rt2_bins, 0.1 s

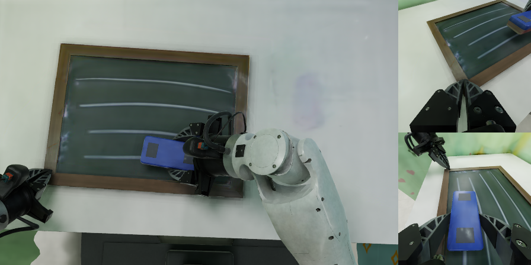R 288 49 48, 9 72 -69, 99 -13 -1, 57. L 242 310 24, 49 -31 -81, -54 -84 -1, 0. Camera 155 2 960, 19 1 -98, 4 -100 0

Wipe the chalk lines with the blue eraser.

0 126 118 125 129 128 131 203 128 128 128 128 128 128 255
